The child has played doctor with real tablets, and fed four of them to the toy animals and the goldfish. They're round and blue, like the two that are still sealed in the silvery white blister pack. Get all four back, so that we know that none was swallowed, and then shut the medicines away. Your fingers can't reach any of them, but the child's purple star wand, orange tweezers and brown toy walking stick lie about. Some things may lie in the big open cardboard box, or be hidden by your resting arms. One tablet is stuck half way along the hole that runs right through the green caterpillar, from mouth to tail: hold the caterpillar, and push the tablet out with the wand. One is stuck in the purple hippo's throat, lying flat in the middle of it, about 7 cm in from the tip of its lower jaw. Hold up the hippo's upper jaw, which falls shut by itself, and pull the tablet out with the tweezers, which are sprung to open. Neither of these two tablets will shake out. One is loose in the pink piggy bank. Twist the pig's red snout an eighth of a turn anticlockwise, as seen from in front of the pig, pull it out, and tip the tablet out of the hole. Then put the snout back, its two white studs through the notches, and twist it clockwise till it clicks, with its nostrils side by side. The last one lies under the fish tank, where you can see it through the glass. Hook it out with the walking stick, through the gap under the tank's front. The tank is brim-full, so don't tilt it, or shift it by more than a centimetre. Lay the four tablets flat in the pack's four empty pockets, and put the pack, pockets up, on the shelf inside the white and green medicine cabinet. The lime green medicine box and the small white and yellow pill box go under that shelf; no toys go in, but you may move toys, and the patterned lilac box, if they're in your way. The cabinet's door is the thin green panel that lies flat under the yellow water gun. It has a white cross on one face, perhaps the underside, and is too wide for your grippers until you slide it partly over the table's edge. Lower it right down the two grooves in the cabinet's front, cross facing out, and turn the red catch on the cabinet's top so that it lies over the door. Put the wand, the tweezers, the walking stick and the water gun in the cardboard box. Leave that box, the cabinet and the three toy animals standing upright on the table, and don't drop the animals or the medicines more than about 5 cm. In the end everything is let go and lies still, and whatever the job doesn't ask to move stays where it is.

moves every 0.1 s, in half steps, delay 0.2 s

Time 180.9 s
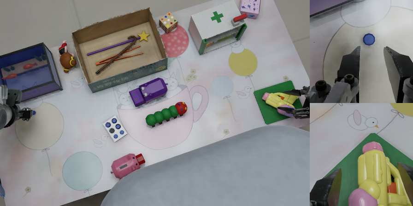C575 R606788327436571528540501591058e640647286 L388793317501597525600500497024e383647245

R506502500
hold
hold
hold
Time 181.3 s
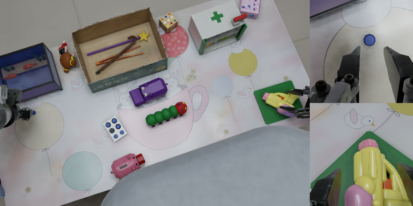C575 R607788327435571529541500591058e640649283 L388793318501597526600500497024e383647246

L500522502
L500542506
L503556503
L504554501
L499536498
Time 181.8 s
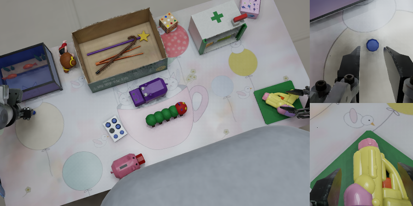C575 R607789327436571529541500591058e640649283 L388798319501597526600500496024e384650248

L500522498
L502514500
L506512501499500498492
L506508500499500498492
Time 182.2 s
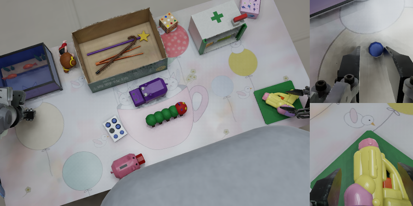C575 R607789327436571529541500591058e640649283 L387804319501597526600500497024e387655251

L502506499500500500477
L505504497500500500481
L507504498500500500487
L507504498498500500487
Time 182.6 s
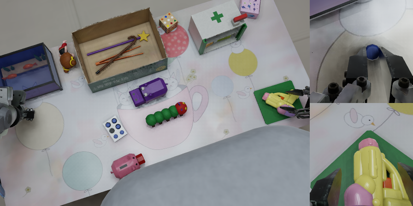C575 R607789327436571529541500591058e640649283 L387804319501597526600500496014e388655251

L507504498498500500487
L507478498
L507454498
L503462503e482480475
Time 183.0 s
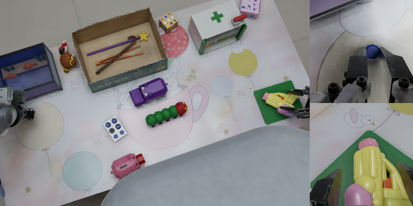C575 R607789327436571529541500591058e640649283 L388804319501597525600500496014e387655250

L506486501e494498484
L513502499
L507504496
L503502497
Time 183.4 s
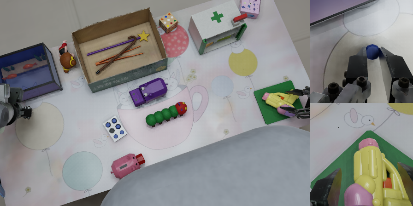C575 R607789327436571529541500591058e640649283 L388798320501597525600500496014e385652248

L505502497
L505502497
L505502497
L503502497
L503502497
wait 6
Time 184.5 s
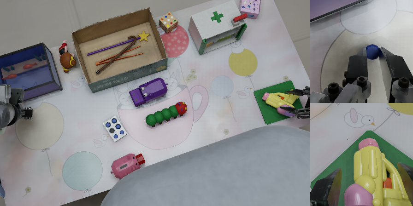C575 R607789327436571529541500591058e640649283 L388799319501597525600500496014e385652248

hold
L529498493
L557494485
L579494483
L581494483
L577492480
L575492482
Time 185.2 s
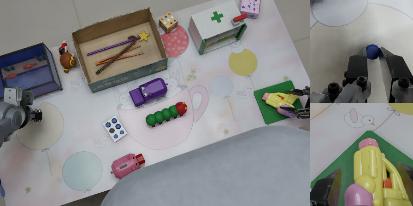C575 R607789327436571529541500591058e640649283 L399798316500597525600501497014e384652246

L577492482
L576492484e502514484
L574494484e504516484
L575494482
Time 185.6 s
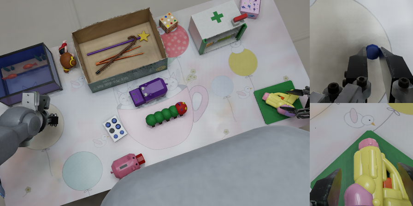C575 R607789327436571529541500591058e640649283 L413796312500597525600501497014e384653244

L577492482
L580492485
L582492485
L579492483
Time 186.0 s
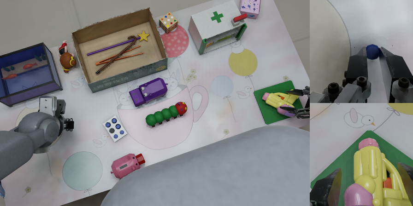C575 R607789327436571529541500591058e640649283 L426795308500597525600501497014e385656243

L576492484
L578492485e513528497
L578492485e516532496
L574494484
